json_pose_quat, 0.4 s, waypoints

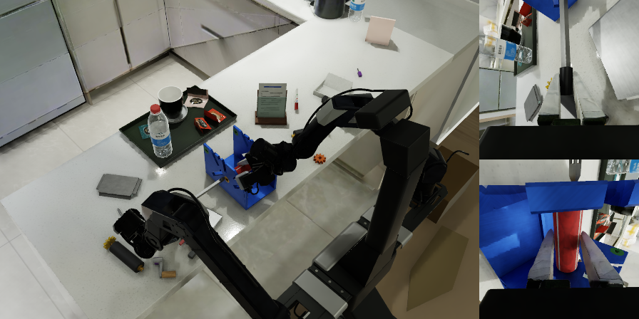R 414 24 71, 74 14 -66, 67 -3 74, 36. L 434 282 71, 45 -76 -46, -70 2 -72, 17. Camera -235 649 1148, 48 -45 -75, -69 -73 0
{"right": {"position": [0.414, 0.024, 0.071], "rotation": [0.236, 0.633, 0.656, 0.337], "gripper": 0.036}, "left": {"position": [0.434, 0.282, 0.071], "rotation": [0.025, 0.471, -0.713, 0.519], "gripper": 0.017}}

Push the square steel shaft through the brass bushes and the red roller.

{"right": {"gripper": 0.022}, "left": {"position": [0.429, 0.276, 0.073], "rotation": [0.040, 0.457, -0.718, 0.523], "gripper": 0.003}}
